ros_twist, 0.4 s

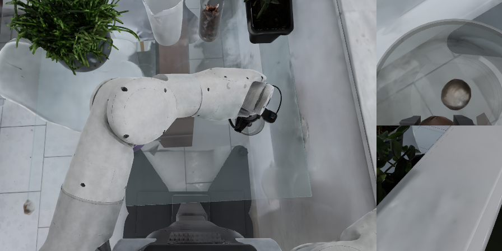R 563 -500 409, 72 41 -56, 50 -87 1, 80. L 371 -189 61, 1 -24 -97, -87 48 -13, 19. Camera 157 12 855, 22 0 -97, 0 -100 0

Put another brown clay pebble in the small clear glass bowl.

right_twist: {linear: {x: 0.000, y: 0.000, z: 0.000}, angular: {x: 0.00, y: 0.00, z: 0.00}}
right_gripper: {position: 0.080}
left_twist: {linear: {x: 0.002, y: -0.011, z: -0.026}, angular: {x: 0.01, y: 0.00, z: 0.00}}
left_gripper: {position: 0.007}
